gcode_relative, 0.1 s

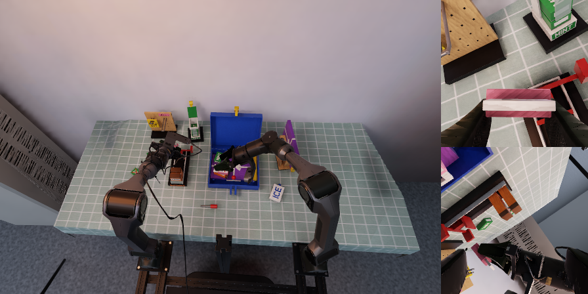R 315 48 176, -10 85 -51, -82 22 53, 78. L 418 265 117, 67 -1 -75, -31 -91 -27, 42. Camera -126 20 1053, 50 3 -86, 2 -100 -2

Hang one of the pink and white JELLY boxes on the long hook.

T1 G91 G1 X0.0 Y0.0 Z0.0 A0.0 B0.0 C0.0 S79.2
T2 G91 G1 X4.4 Y7.3 Z-1.2 A-1.8 B1.8 C3.1 S37.0
